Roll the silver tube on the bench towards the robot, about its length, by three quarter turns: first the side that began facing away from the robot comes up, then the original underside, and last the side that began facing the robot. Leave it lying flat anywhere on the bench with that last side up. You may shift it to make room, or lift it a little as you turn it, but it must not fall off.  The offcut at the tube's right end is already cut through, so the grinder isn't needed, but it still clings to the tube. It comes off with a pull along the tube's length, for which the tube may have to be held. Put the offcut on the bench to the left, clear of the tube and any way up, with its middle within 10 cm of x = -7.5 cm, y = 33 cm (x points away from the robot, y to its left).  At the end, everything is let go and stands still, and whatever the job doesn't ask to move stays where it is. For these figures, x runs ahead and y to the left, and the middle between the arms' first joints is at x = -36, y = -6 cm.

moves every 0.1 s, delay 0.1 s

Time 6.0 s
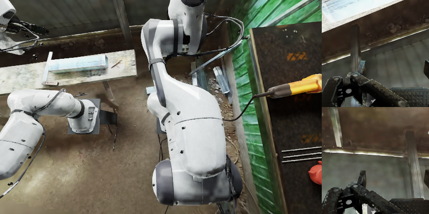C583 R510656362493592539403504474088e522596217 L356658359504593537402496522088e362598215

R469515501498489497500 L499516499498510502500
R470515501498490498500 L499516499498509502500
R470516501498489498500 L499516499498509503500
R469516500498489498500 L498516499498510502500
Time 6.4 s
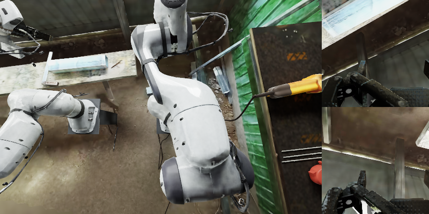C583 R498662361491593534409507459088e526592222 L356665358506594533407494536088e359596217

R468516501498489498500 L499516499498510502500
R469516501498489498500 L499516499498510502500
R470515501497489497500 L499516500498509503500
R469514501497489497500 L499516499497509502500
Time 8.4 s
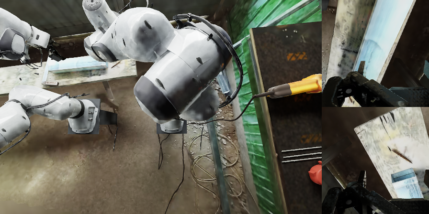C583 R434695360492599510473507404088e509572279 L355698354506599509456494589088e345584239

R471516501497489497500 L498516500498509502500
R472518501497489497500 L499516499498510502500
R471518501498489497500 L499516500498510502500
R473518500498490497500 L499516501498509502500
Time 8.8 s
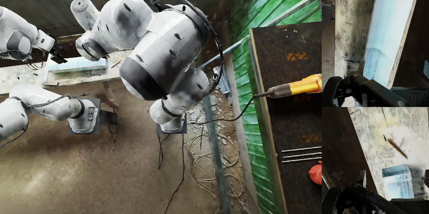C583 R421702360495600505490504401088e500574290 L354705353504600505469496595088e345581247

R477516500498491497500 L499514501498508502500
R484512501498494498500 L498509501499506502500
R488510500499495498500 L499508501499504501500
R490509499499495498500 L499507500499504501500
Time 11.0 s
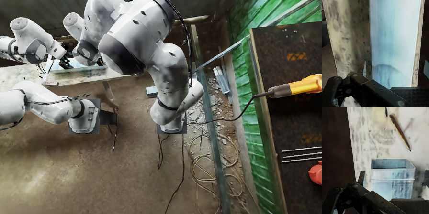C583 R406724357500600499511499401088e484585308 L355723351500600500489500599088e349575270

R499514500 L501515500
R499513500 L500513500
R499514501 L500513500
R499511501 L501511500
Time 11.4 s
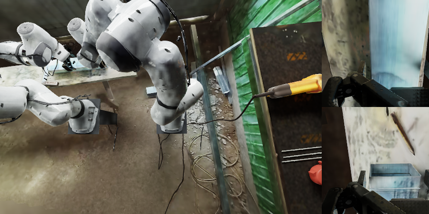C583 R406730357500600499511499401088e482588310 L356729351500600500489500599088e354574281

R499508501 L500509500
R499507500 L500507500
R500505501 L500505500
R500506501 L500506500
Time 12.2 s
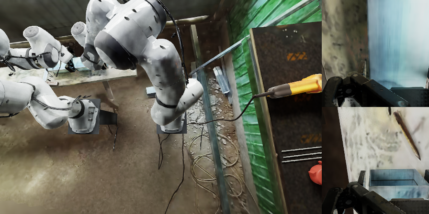C583 R406735357500600499511499401088e479591313 L356734351500600500489500599088e363574292

hold
hold
hold
R500500500500501500460 L501499500500501500460
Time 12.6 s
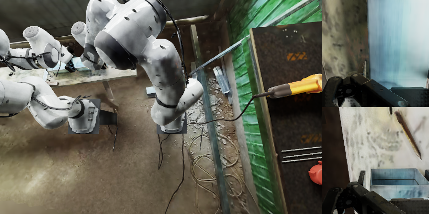C583 R406735357500600500511500401088e479591313 L356734351500600500489500599088e363574292

R500499499500501500460 L501499500500501500460
R500499499500500500460 L500499500500500500460
R500499500500500500460 L500498499500500500460
R500500500 L500500500
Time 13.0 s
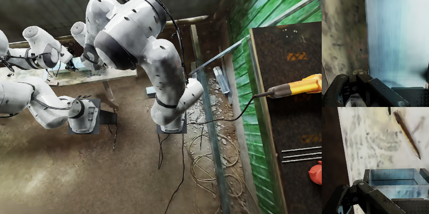C583 R406735357500600500510500401076e479591313 L356734351500600500490500599077e362574291

hold
R500500501500500500514 L501500501500500500514
R500501501 L500499501
hold
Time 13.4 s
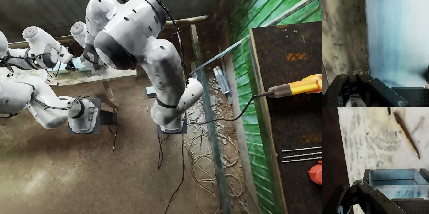C583 R406735357501600500511500401078e479591313 L356734351500600500489500599080e361574291

R500501501500500500495 L500499500500500500493
R499501500500500500488 L500500500500500500488
R499501500500500500490 L500500500500500500491
hold
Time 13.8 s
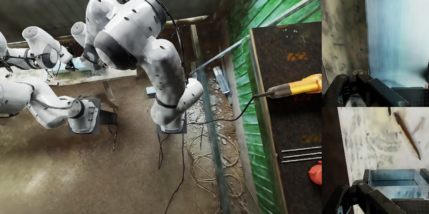C583 R406735357501600500510500401077e479591313 L356734351501600500489500599077e361574290

hold
R499501500500500500460 L500500500500500501460
R499501500500500500460 L500500500500500501460
R499501500500500500460 L500500500500500501460
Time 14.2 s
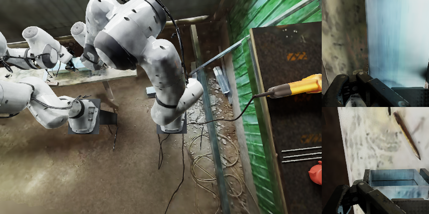C583 R406735357501600500511500401076e479591313 L356734351500600500489500599077e361574290

hold
hold
hold
hold
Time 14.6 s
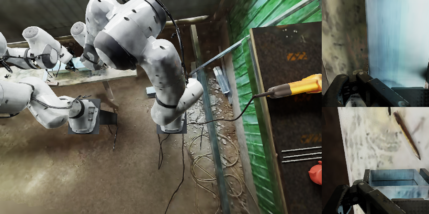C583 R406735357501600500511500401076e479591313 L356734351500600500489500599077e361574290

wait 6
R503500501
R506500501
R510499501
R513498501
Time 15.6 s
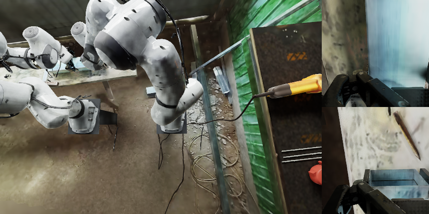C583 R407735357501600500511500401076e480590313 L356734351500600501490499599077e361574290

R513492502 L498500499
R514487502 L496500499
R514476502 L495500499
R512469501 L495501498
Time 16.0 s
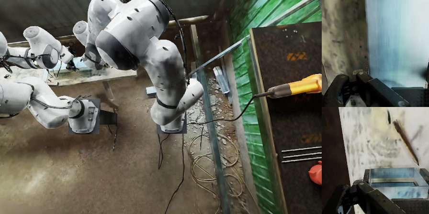C583 R410733358501600500510500401076e482588311 L357734351500600501490499599077e361574290

R510468496 L499496501
R515471495 L500492501
R525475497499508501490 L509487506
R530480496499516501490 L518485512500498499490
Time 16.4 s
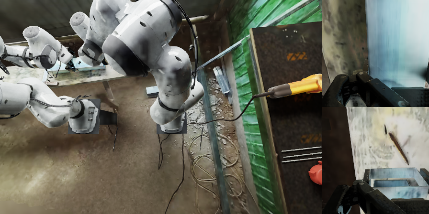C583 R415720358501600500508500400076e489582304 L357732351499600500490500599077e359573288

R534491494500518500490 L527491515500497500490
R534496495500518500490 L530496516500496500490
R535499495500518500490 L532499517500495500490
R535499496500518501490 L531499518500495500490
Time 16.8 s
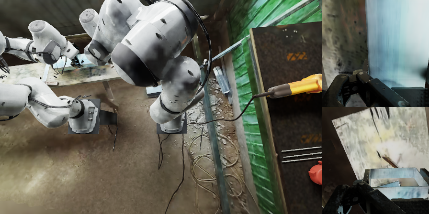C583 R429716356501600499481499402076e497577296 L367730356500600500485500599077e360573287

R535498495501518500490 L531498517500495500490
R535499494500518500490 L532499515500495499490
R531499495500516500490 L532498513500495499490
R527499497500514501490 L533498513500496499490
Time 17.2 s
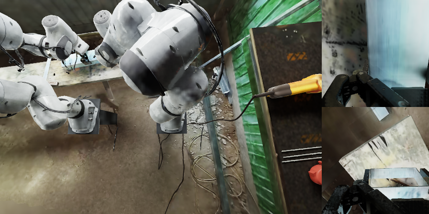C583 R443716355501600499455500410076e502574290 L380730361499600500479500598077e370574293

R521499497501511501490 L533498511500496500490
R518499497500509500490 L534498510499495500490
R513499497500506500490 L534498509499497500490
R509499498500504500490 L534498510
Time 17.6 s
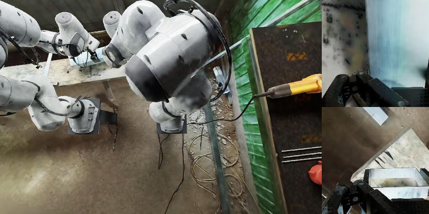C583 R451716354501600499442500419076e506573286 L394730365498600500474500596077e380575295

R505499498 L534498509
R502499499 L534498508
L521497506
L518498506
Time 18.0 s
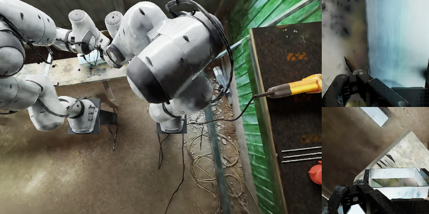C583 R453716354501600500440500420076e506573285 L407730368498600500474500596077e388576296

L517498505
L524498506
L516498505
L509500504
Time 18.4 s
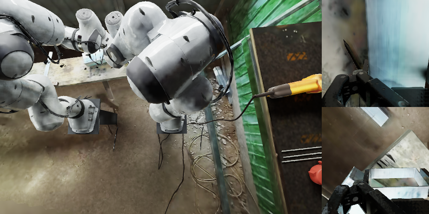C583 R453716354501600500440500420076e506573285 L414730369498600499474500596077e393578297

L508501504
L512502504
L511501504
L506498503
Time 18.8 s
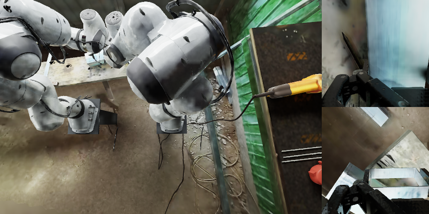C583 R453716354500600500440500420076e506573285 L417732370498600499473500596077e396579298

L504499503
L504502503
L505502503
L504501504
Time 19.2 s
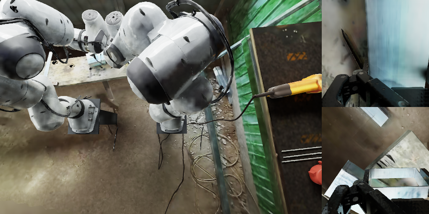C583 R453716354500600500440500420076e506573285 L418733370498600499473500596077e398580299

L503499503
L502500502501499498514
L501500502501499499512
L501500501500500499512
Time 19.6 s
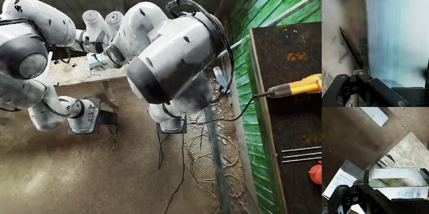C583 R453716354500600500440500420076e506573285 L419734370499600500473500596080e399581299

L500500500499500500505
hold
hold
hold
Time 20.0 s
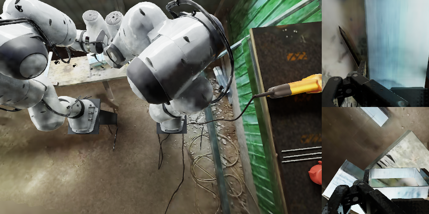C583 R453716354500600500440500420076e506573285 L419734371499600500473500596088e399580299

hold
R499500499 L492491498
R497500499500501500490 L483482495
R493500499500503500490 L476475492
R490500500500505500490 L474475491
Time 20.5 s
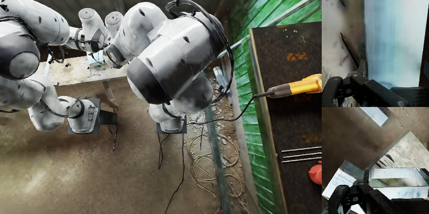C583 R452716354500600500439500421076e506573285 L415729370499600500473500596088e393578297

R484501500500508500490 L473479493
R480502499500510500490 L473481494
R472501498500512500490 L470484495
R468501498500514499490 L469486495
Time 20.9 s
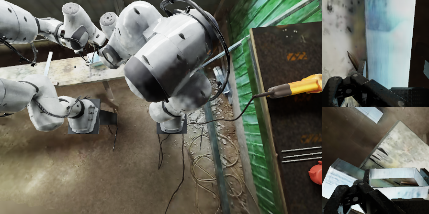C583 R446716353499600500429499430076e504573287 L403721368499600499472500596088e373574292

R466501498499515499490 L468489496
R466501498500516499490 L469491497
R467500499500516499490 L468492498
R467501498500516499490 L468492497
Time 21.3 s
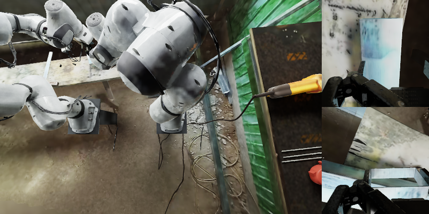C583 R432716352499600499415499448076e499575292 L390716367499600499472500596088e359573285

R467501499500516499490 L468492497
R467502499500515499490 L468493497
R467501498500515499490 L469493498
R467501498500515499490 L468493498
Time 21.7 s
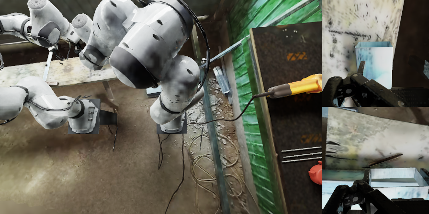C583 R418716350499600499405499470076e493578297 L376713366499600499472500596088e351574279

R467501499501516499490 L468492498
R467501499501516499490 L468492498
R468501500500515499490 L468492498
R468501500500515499490 L468492498
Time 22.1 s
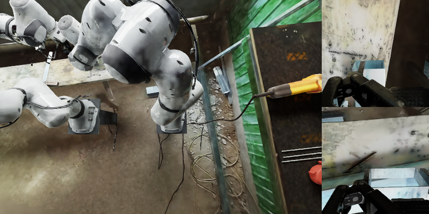C583 R404716349499600499400499493076e487581301 L362710366499600499472500596088e346576272

R467502500500516499490 L468492498
R467502499501516499490 L469492499
R467501500501515499490 L469493499
R468501500501515499490 L468492499
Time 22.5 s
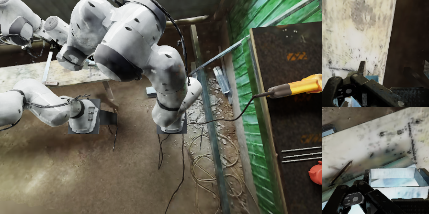C583 R390716348499600499401499517076e480586304 L348707365499600499472500596088e342577266

R467502499500516499490 L468492498
R467502500500516499490 L468492498
R467502500500516498490 L469493498
R467501499500516498490 L469493499
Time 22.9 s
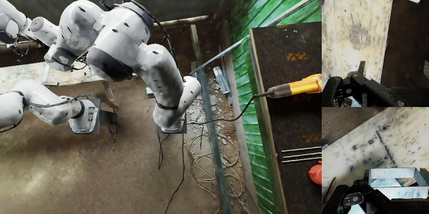C583 R376716347499600499408499539076e472592305 L334704365499600499472500596088e340578263

R466501499501515499490 L469492499
R467501499501515499490 L469492499
R468503499500516499490 L469493499
R467503499500516499490 L469493499
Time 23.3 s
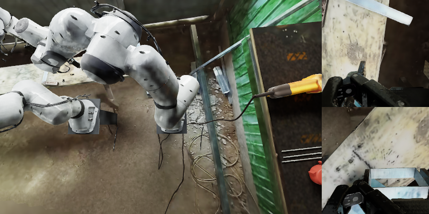C583 R362716345499600499420500560076e463599306 L321701364499600499472500596088e339579261

R468508500501516499490 L469493499
R469511500501516499490 L469493499
R473520500501515499490 L469493500
R478523501500514499490 L471494500
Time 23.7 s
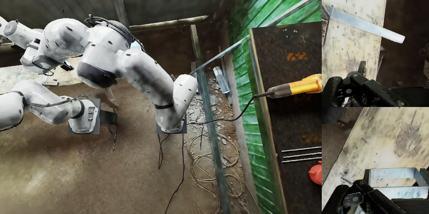C583 R349719344499600499436500577076e455609306 L307697364499600500472500596088e338580261

R488517501500509499490 L483496501
R493514501501508499490 L492499501
R497514501501509499490 L495499501
R496518500501508500490 L492499500
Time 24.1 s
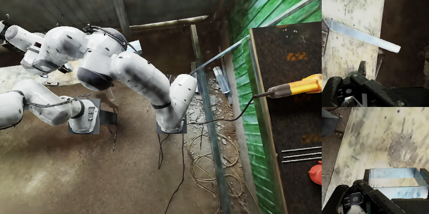C583 R345726344500600499449501586076e449617306 L299696364499600499472500596088e337580262

R496517501501506500490 L494499500
R498508502501503500490
R499505501 L500500501
R500507501501501499490 L499500500
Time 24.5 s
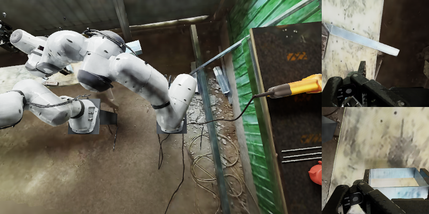C583 R343731344499600499455500589076e448621305 L297695363499600500472500596088e337580262

R500510501 L498500500
R499510501501501500490 L499500501
R499507501 L500500501
R500506501 L500500501
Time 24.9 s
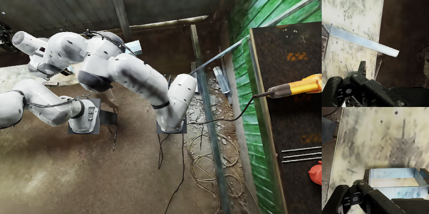C583 R343734344500600499456500590076e447622305 L296695363499600500472500596088e337580263

R500505501 L500500500
R500504501 L500500500
R500503501500501499514
R500504501500501499512
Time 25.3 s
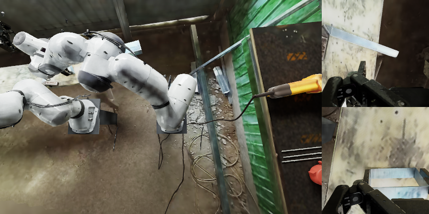C583 R343735344500600499456500590076e447622306 L295695363499600499472500596088e337580263

R500504501501500499512
R500503501501500500507
hold
R501502501
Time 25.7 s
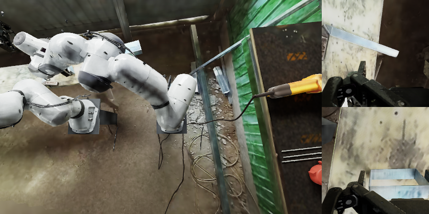C583 R343735344500600499457501590088e447623306 L296695363499600499472500596088e337580263

R501502501
R501502501
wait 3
R500484501
R500468501
R511453502497503501500
R521454504493506502500
